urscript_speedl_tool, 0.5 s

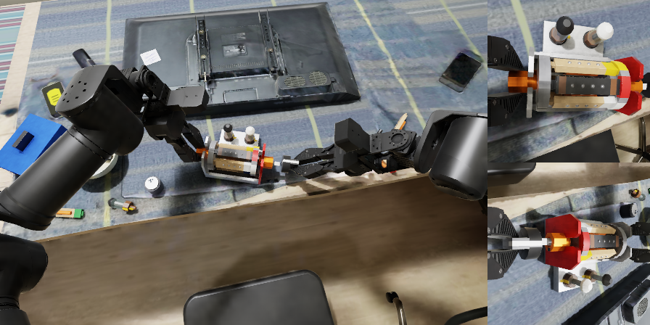R 141 632 257, -65 75 13, 16 -3 99, 14. L -121 625 294, 31 95 -7, -12 -3 -99, 29. Camera 691, 0 92 39, 100 0 0

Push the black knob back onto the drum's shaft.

speedl(in_tool([0.021, -0.002, 0.021, 0.00, -0.01, 0.00]), a=5) # right
rq_move(255) # right
speedl(in_tool([0.000, 0.000, 0.000, 0.00, 0.00, 0.00]), a=5) # left
rq_move(255) # left
